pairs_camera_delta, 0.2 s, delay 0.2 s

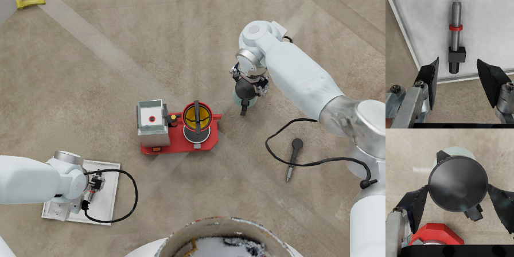R 150 -113 1433, 0 25 97, 79 60 -16, 66. L -268 137 1403, 5 9 99, -95 -30 8, 42. Camera 1435, 0 -25 -97

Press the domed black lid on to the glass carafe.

R: position x=+0 y=+4 z=+7 rotation rx=+0.1 ry=+0.0 rz=-0.1 grip=-42 | L: position x=+0 y=+0 z=+0 grip=-1
